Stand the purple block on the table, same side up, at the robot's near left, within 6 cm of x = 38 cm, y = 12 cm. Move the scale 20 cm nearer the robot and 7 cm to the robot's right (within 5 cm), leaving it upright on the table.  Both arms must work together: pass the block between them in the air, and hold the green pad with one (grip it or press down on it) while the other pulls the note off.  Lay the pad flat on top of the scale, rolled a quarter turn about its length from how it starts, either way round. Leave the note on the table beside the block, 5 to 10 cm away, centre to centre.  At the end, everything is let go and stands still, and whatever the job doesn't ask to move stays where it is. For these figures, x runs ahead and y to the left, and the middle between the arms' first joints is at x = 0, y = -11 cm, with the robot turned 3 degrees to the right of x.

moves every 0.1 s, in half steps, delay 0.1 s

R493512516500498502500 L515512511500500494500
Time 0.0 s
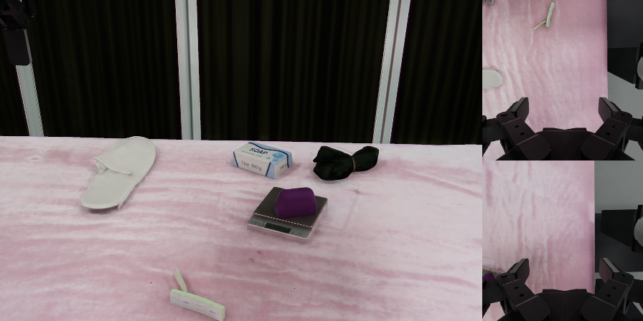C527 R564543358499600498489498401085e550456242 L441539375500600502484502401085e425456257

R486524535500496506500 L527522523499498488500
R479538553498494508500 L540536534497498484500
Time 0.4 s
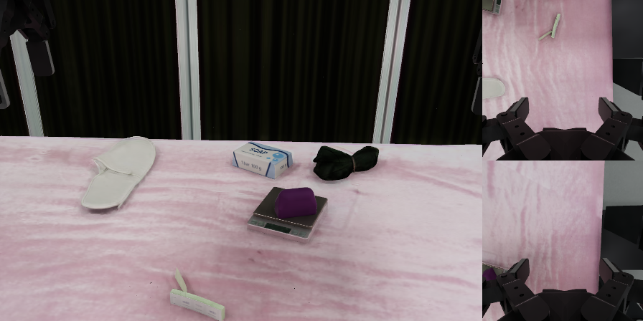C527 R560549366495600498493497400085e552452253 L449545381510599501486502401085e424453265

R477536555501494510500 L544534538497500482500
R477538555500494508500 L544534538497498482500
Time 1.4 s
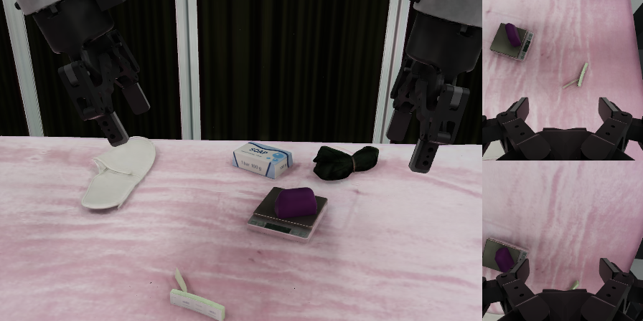C527 R549569394479598496504497400085e555450292 L471563399542591497491501400085e429448298

R477538555500494508500 L544536540497500482500
R477538557501494510500 L544536540499498482500
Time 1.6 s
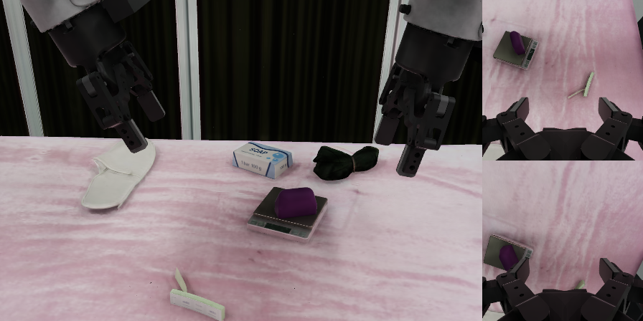C527 R547573400476597496507497400085e555451300 L476567403548588496491501400085e431449305

R477538557501494510500 L544534540499498482500
R477540555501494510500 L544534540499498482500
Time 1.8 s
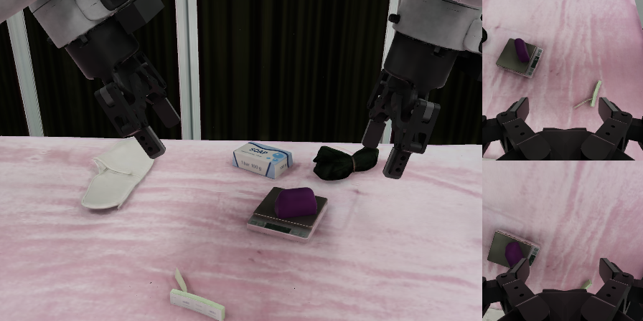C527 R545576404474596495508498400085e554453305 L479569405552585496492501400085e434450310

R477538557501494510500 L546534540497498482500
R477538557501494510500 L542532536497498482500
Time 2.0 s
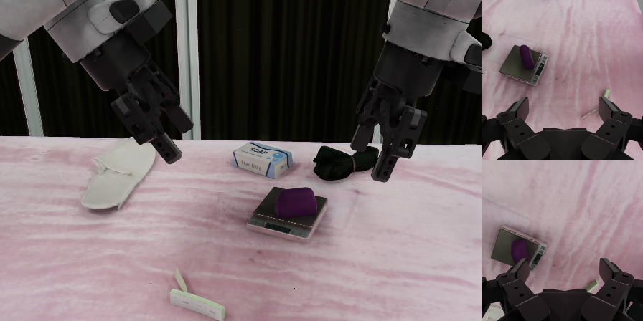C527 R543580409471595495511498401085e554456312 L484573409557582496493500400085e436452316

R479538557498494508500 L536528530499500484500
R477538555499494510500 L519514517500500492500
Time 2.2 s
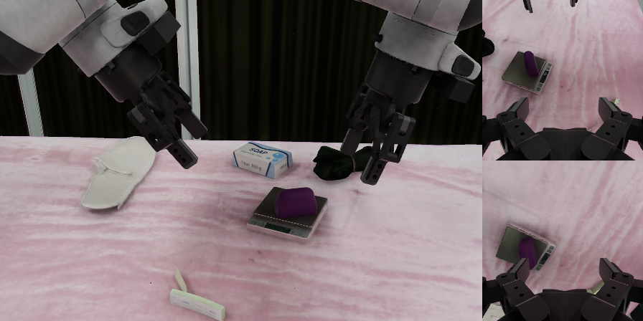C527 R540585416467594494513498401085e554461320 L489577413563577496493500400085e439455323

R477536553499494510500 L506502508
R488522533500496506500 L500496500
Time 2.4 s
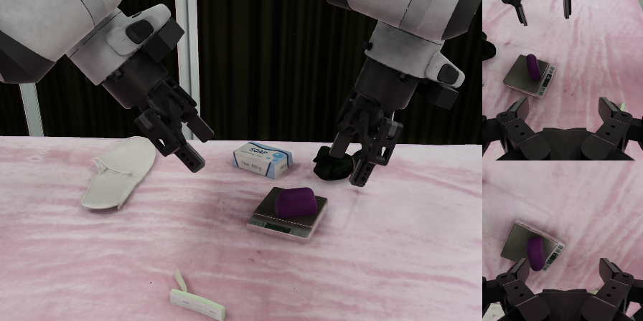C527 R538588421465593493515499401085e554464325 L490578414564577496493500400085e440456325

R490516529500496504500
R487514527500496506500
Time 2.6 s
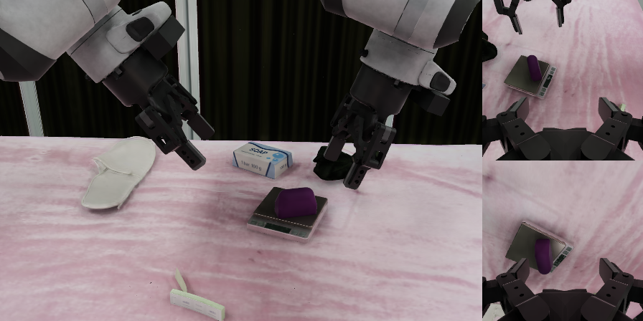C527 R537591424464593493517499401085e554467329 L490577414564577496493500400085e440455325

R488522531498496506500
R491522525
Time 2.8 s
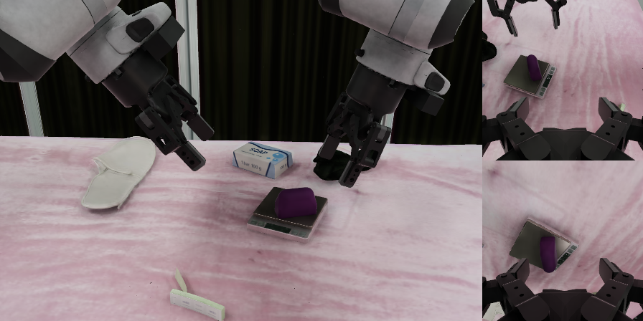C527 R536592427462592492518499402085e555469331 L490577414564577496493500400085e440455325

R491512519500498504500
R491506515
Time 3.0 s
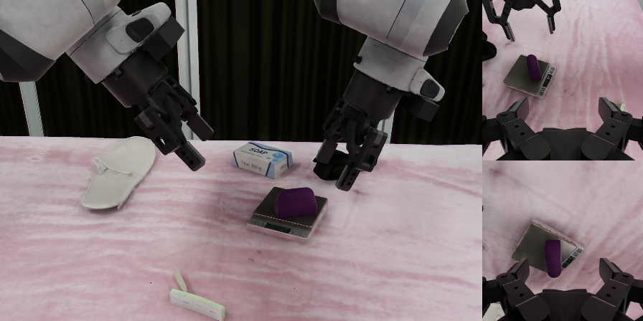C527 R535594429461592492519499402085e555472334 L490577414564577495493500400085e440455325

R495510512
R497512512500498502500
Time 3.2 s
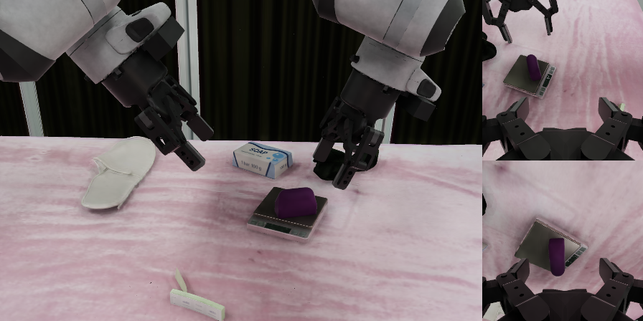C527 R534595431460591492519500402085e555473335 L490577414564577495493500400085e440455325

R495508512
R495508512498498504500
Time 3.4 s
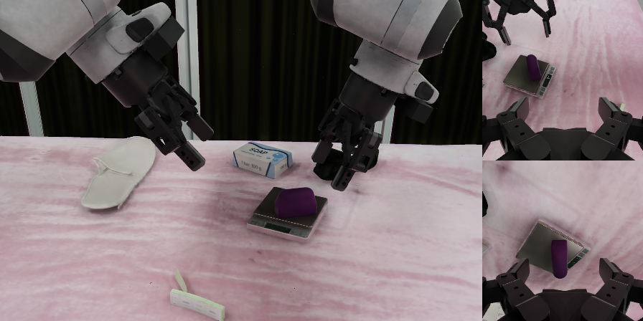C527 R534596432460591492520500402085e555474336 L490577414564577495493500400085e440455325

R495508510
R496506508
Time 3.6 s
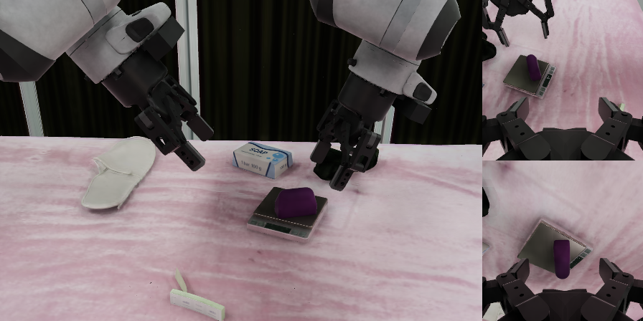C527 R533596433459591491520500402085e555475337 L490577414564577495493500400085e440455325

R498502504
hold
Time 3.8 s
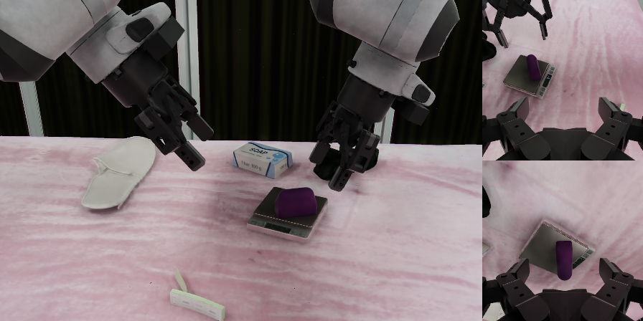C527 R533597433459591491520499402085e555476338 L490577414564577495493500400085e440455325

hold
hold
R490518497500498500475
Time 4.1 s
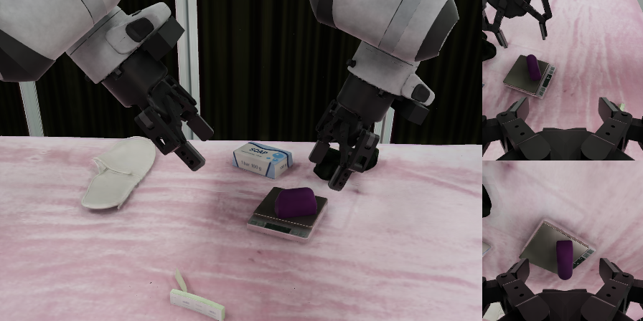C527 R533597433459591491520500402085e555476338 L490577414564577495493500400085e440455325

R480536495500496500475
R476546495502498500478
